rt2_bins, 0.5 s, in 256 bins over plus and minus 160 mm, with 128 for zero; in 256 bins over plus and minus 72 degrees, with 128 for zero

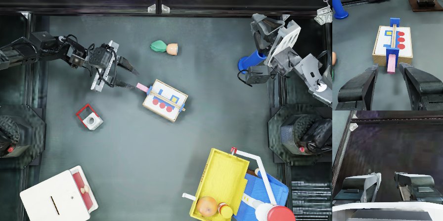R 279 -242 257, 80 53 -27, 22 16 96, 21. L 171 76 89, -33 -87 -38, -94 34 2, 33. Camera -7 3 835, 11 -4 -99, -1 -100 4

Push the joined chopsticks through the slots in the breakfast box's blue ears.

0 128 128 128 128 128 128 169 83 70 156 148 121 180 121
